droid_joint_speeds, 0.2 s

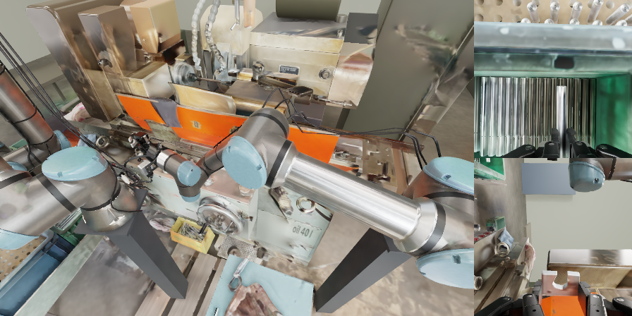R joints 157 -9 57 -229 -99 90, 288 467 340, 54 84 0, 0 0 100, 46. L joints 147 -49 132 -173 -90 73, 124 865 135, 0 0 -100, 29 96 0, 11. Camera -330 1 887, 70 8 -71, 8 -100 -4

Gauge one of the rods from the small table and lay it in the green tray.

[0.00, 0.00, 0.00, 0.00, 0.00, 0.00, 0.94, 0.00, 0.16, -0.04, -0.12, 0.00, 0.00, 1.00]
